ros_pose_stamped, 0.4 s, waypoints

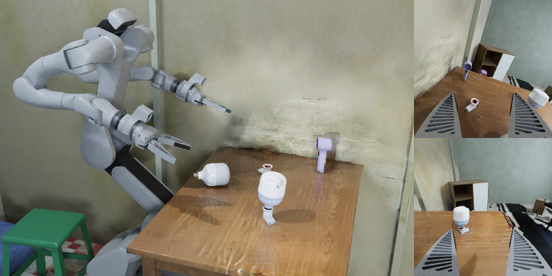R 357 -264 270, 93 -1 -36, -1 -100 1, 119. L 356 254 277, 94 -1 -35, 10 -95 31, 118. Camera 961 -1668 885, -32 88 -34, 94 34 0
right_pose: {position: {x: 0.3570, y: -0.2638, z: 0.2702}, orientation: {x: 0.823, y: 0.002, z: 0.568, w: 0.007}}
right_gripper: {position: 0.1187}
left_pose: {position: {x: 0.3561, y: 0.2544, z: 0.2773}, orientation: {x: 0.811, y: 0.130, z: 0.562, w: 0.099}}
left_gripper: {position: 0.1185}

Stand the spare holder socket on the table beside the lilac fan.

left_pose: {position: {x: 0.3718, y: 0.2588, z: 0.2477}, orientation: {x: 0.817, y: 0.087, z: 0.561, w: 0.101}}
left_gripper: {position: 0.0683}
